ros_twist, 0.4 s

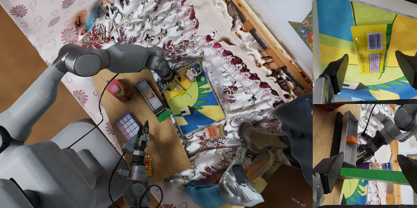R 361 -29 246, 69 64 -35, 47 -2 88, 73. L 602 28 38, 9 -48 -87, 99 10 5, 64. Camera 438 -45 1390, 2 5 -100, 78 -63 -1

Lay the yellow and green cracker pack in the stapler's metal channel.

right_twist: {linear: {x: 0.000, y: 0.000, z: 0.000}, angular: {x: 0.00, y: 0.00, z: 0.00}}
right_gripper: {position: 0.072}
left_twist: {linear: {x: 0.000, y: -0.002, z: -0.003}, angular: {x: 0.00, y: 0.00, z: 0.00}}
left_gripper: {position: 0.065}
